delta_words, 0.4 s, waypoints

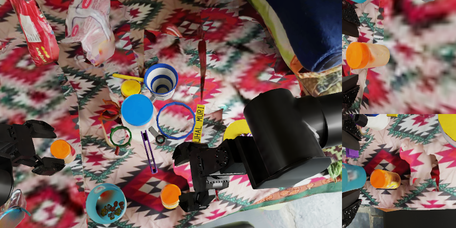R 16 720 105, -42 91 -3, 13 3 -99, 68. L -296 794 199, 39 91 17, -40 0 92, 66. Camera 865, 0 94 35, 100 0 0

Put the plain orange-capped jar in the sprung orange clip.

R right 1 down 36 near 22 tipnear 1 ccw 1 tipright 1 L tipaway 0 open 1
